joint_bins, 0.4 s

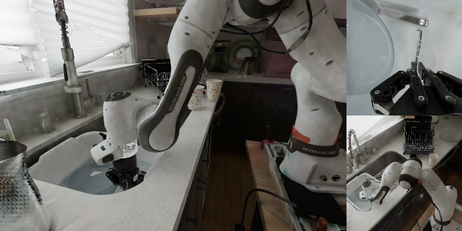R joints 16 38 4 -113 -14 154 -68, 573 203 -162, 5 -5 -100, -99 -16 -5, 8. Camera 296 625 305, 25 -90 -37, -96 -26 0

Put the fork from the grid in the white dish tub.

128 133 128 129 126 134 127 0
